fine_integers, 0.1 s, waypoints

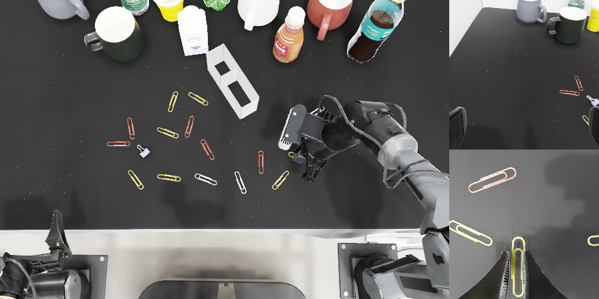R 246 -165 39, -4 33 -94, 92 -35 -17, 9. L 108 314 202, 86 6 -51, 9 -100 3, 99. Camera 54 -5 893, 24 -1 -97, -3 -100 0
24594,-16501,3905,-23495,-15718,-2158,926,10841,31439,20215,-27094,-1517,-15466,9860

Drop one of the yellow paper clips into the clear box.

24607,-16454,4004,-23561,-15670,-2233,336,10842,31437,20218,-27094,-1517,-15468,9860
